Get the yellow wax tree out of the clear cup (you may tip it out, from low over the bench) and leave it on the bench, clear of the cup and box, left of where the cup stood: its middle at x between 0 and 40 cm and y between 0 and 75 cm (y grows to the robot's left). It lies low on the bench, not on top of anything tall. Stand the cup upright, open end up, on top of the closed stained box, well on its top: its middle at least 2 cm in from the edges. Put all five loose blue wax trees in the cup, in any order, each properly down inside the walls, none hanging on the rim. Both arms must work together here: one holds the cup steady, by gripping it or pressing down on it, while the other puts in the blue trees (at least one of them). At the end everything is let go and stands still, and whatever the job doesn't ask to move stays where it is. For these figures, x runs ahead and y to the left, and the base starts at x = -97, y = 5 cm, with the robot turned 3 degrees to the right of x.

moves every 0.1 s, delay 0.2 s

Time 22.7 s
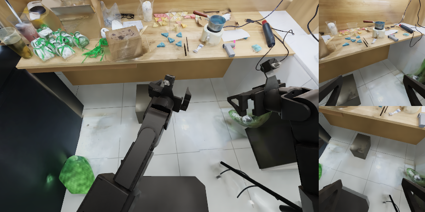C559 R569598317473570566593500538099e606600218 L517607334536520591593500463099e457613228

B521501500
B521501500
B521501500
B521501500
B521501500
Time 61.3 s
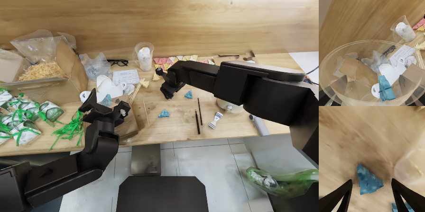C560 R516648354494600507568499573065e568561303 L456598319486504599564577506085e395583245

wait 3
R500499500500500500466
R500498500500500500466
R500498500500500500479
R500498500500500500494
R500499500500500500494
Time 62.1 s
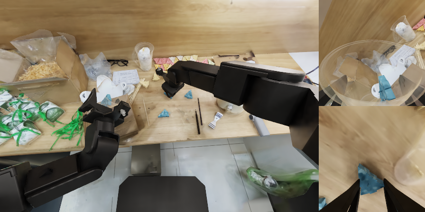C560 R516648354494600507568499573038e568561303 L456598319486504599564577506085e395583245

R500498500500500500494
R500498500500500500504
R500497500
R501488501
R502480502
R499462501499502504500
R501445503498504506500
R490431495496509513500
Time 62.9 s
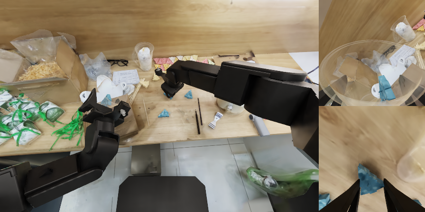C560 R516644351495600504569501572038e571559303 L456598319486504599564577506085e395583245

R478427483493514519500
R469428473491513523500
R468427471491513523500
R466434467490513522500
R463439463490513522500
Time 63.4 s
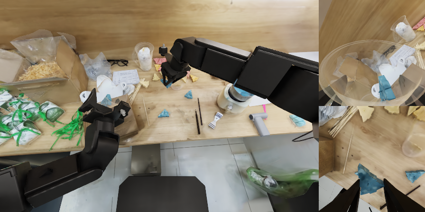C560 R507612345468594494582531549038e584557301 L456598319486504599564577506085e395583245

R456448459491513522500
R449454456491513522500
R440462450491510521500
R436465449492509521500e460541483
R443480459494506517500
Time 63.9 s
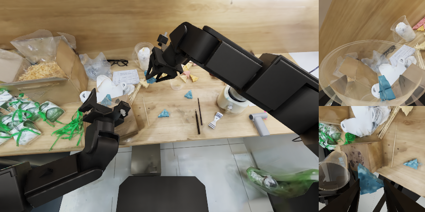C560 R490593329439579493577561518038e583566296 L456598319486504599564577506085e395583245

R451494470496504512500
R466506485497502505500
R476509494
R489511503
R494509502
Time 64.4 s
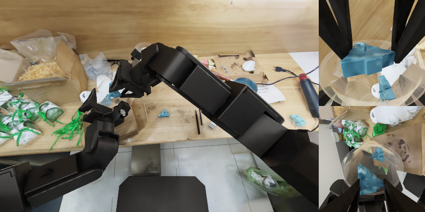C560 R466590314424564493564577506037e566581289 L456598319486504599564577506085e395583245

R497504501
R499501499
R500500500
hold
R500500500500501500529
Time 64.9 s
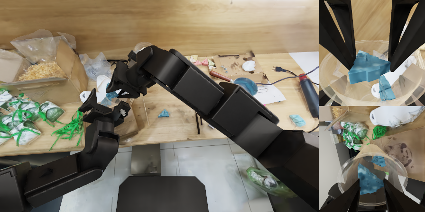C560 R463592315424565493565576506037e564582289 L456598319486504599564577506085e395583245

R500500501500501500529
R509491501500500501520
R519482502
R538482510501500497500
R554486520503501494500
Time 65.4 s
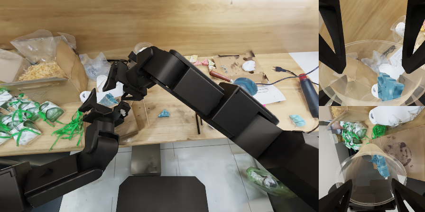C560 R465591313424565492565576504065e567580289 L456598319486505599564577506085e395583245

R562503532505503490500
R562519532505502487500
R561530532504502484500
R561534535503503483500
R560537536503503481500
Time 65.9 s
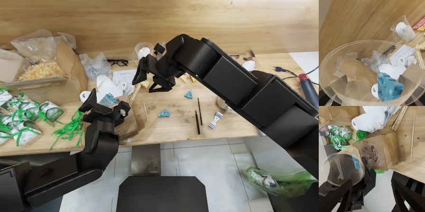C560 R491596324437577495577564508065e583572292 L456598319486504599564577506085e395583245

R560540537503503478500
R556543536503503475500
R554545537504504473500
R549546534503503473500
R544546531503503474500
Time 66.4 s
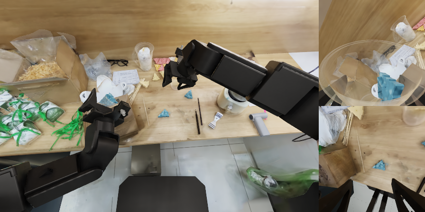C560 R514614339465594502593535510065e591563295 L456598319486504599564577506085e395583245

R534542524503502481500e480501507
R527539517502502487500
R526536510500503493500
R524538502499502496500
R518529500
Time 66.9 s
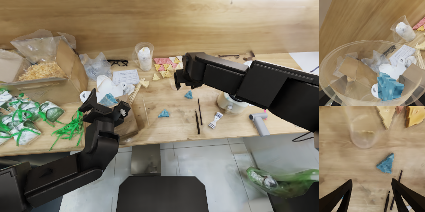C560 R533636352498600508600501509065e585561298 L456598319486505599564577506085e395583245

R512523499
R504515501
R500511500
R499505500
hold
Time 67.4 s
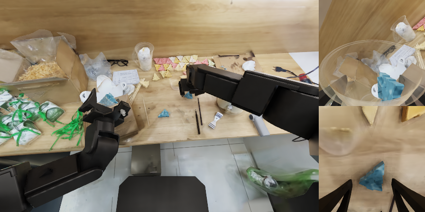C560 R537647351500600508600499509065e583565297 L456598319486505599564577506085e395583245

hold
hold
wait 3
R500499500499500501466
R500499500500500500466
R501498502500501500478
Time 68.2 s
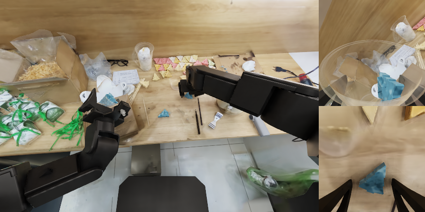C560 R538648351500600507600499508059e582566297 L456598319486505599564577506085e395583245

R500498501500500500493
R500498501500500500493
R499498500500500500493
R500498501
R499497501
R497489501
R495482502
R488465501501499503490
R483450502501498505490
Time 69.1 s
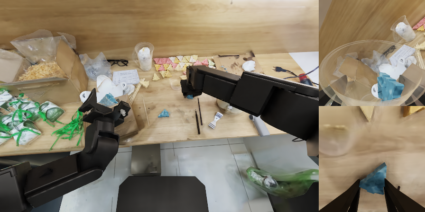C560 R538648350501600505600499506038e583566297 L456598319486505599564577506085e395583245

R473442493501497514504
R468442482499498522500
R464444473498497525500
R463448469498497525490
R458452466498497523490
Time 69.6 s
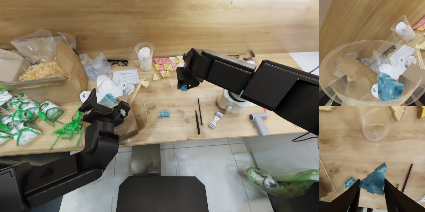C560 R523623346475597503597525507038e589562296 L456598319486505599564577506085e395583245

R456452467498498521504
R452455468499498520500
R447456468499497519500
R440460464499496517490
R441461467500497515490e464523497
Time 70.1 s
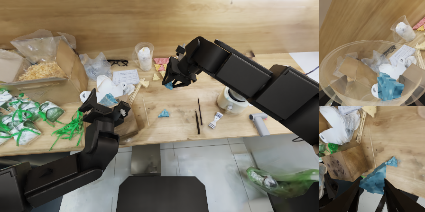C560 R502603331443582497582557504038e589569291 L456598319486505599564577506085e395583245

R442462466499496515504
R442463467499497516500
R449479474499498512500
R454495479499498508500
R468509487499499503500
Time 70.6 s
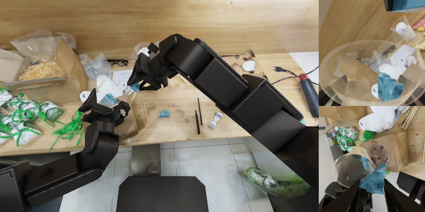C560 R477589319427568495568573505038e574578290 L456598319486505599564577506085e395583245

R479516495
R490516499
R494512498499500498490
R497506498500499499504
R499503498
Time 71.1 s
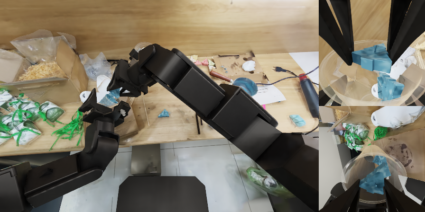C560 R464591315423564494564577504038e563583288 L456598319486505599564577506085e395583245

R500503498
R500503498
R500503498
R500503498
R500502498
hold
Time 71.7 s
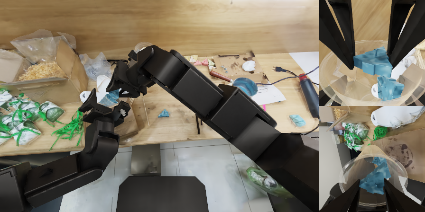C560 R463592315423564494564577505038e563583287 L456598319486505599564577506085e395583245

hold
hold
hold
R501499500500500500529
R501499501500500500529
R510491502500500500519
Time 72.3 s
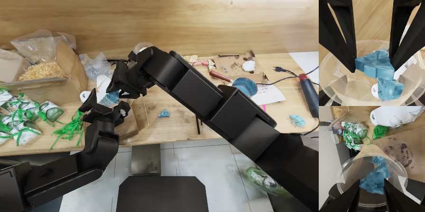C560 R463592315424564493564577505046e564583288 L456598319486505599564577506085e395583245

R519484503
R536480507505494497500
R548479511510487495500
R552492517515480491500
R545506511515475489500
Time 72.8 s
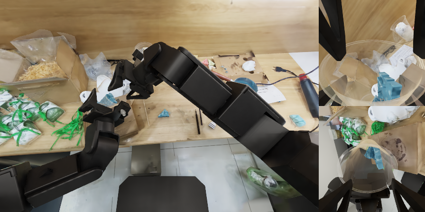C560 R471589315426566489565575511065e569580289 L456598319486505599564577505085e395583245

R538519511515475487500 L500499500501500495500
R537526515515476487500 L501499501501500490500
R534530515514477487500 L504501500501501485500
R532533515514478487500e512464514 L508501500501501481500
R527536513514477487500e504465516 L510502499501501478500
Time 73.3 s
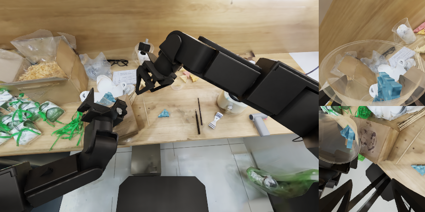C560 R490595318447582479558553561065e586563297 L455597319486504599572569507085e395583245

R528537514515476485500 L512501499502501475500
R523540513514477486500 L512498499503501475500
R519542510513476487500 L514496499503502475500
R514540509513476489500 L514494500504502475500e511512487
R511536510513477490500e480490510 L514495500504502474500e513516477
